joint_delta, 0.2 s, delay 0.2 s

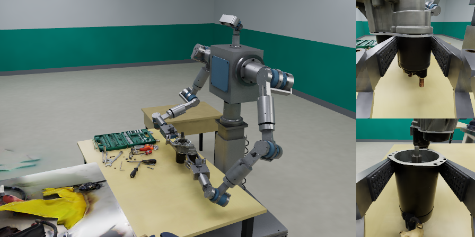R joints 112 -74 -112 -58 101 85 -103, 307 -22 127, -13 96 -23, 99 12 -3, 63. L joints -105 -57 157 -51 27 -81 -35, 304 138 146, -17 -98 2, -98 17 1, 48. Camera 951 1671 968, -33 -88 -34, -94 35 0

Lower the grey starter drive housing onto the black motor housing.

R490496505515509495476458 L501500498500501500499457
